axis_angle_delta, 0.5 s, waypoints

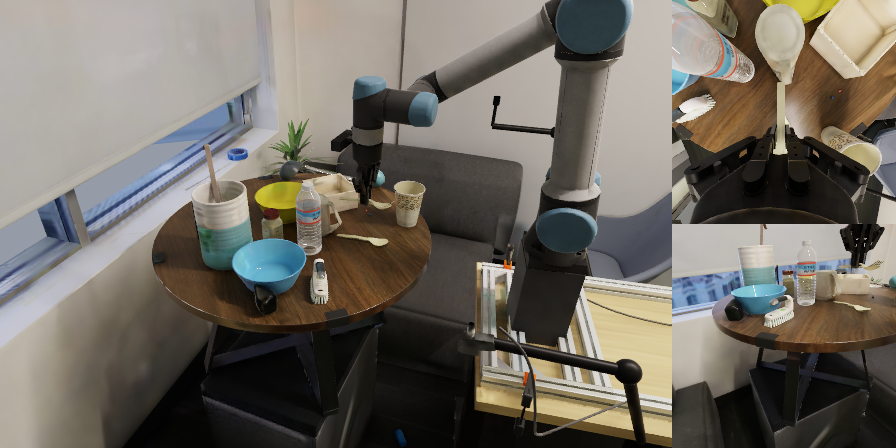R 491 40 139, 0 0 -100, -23 -97 0, 12. Camera 313 1155 733, 19 -84 -51, -97 -22 0

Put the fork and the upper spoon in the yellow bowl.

position: 20.2 -7.0 2.1; rotation: -0.02 0.01 -1.00 11.2; gripper: 0.0
